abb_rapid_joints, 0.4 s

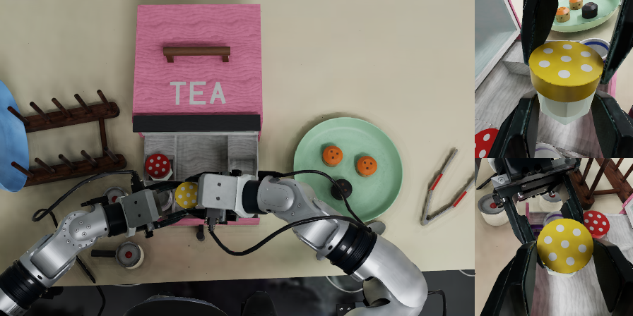R joints -51 -52 44 -20 41 32 34, 260 25 110, 12 85 -51, 99 -5 15, 41. L joints -22 60 -32 -22 -34 9 -28, 263 39 78, 36 -85 -39, -93 -32 -17, 37. Camera 93 -53 930, 27 1 -96, 4 -100 0
T_ROB_R: MoveAbsJ [-51.5,-51.8,43.6,-19.5,41.2,31.9,33.8], vmax, fine, tool0;
T_ROB_R: g_MoveTo 41.3;
T_ROB_L: MoveAbsJ [-21.9,59.9,-31.6,-22.2,-34.5,8.7,-28.0], vmax, fine, tool0;
T_ROB_L: g_MoveTo 36.7;

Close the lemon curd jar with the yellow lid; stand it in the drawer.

T_ROB_R: MoveAbsJ [-49.9,-52.0,42.7,-22.0,42.4,34.2,30.4], vmax, fine, tool0;
T_ROB_R: g_MoveTo 0.0;
T_ROB_L: MoveAbsJ [-21.5,59.6,-31.5,-21.7,-34.1,8.1,-28.5], vmax, fine, tool0;
T_ROB_L: g_MoveTo 0.0;
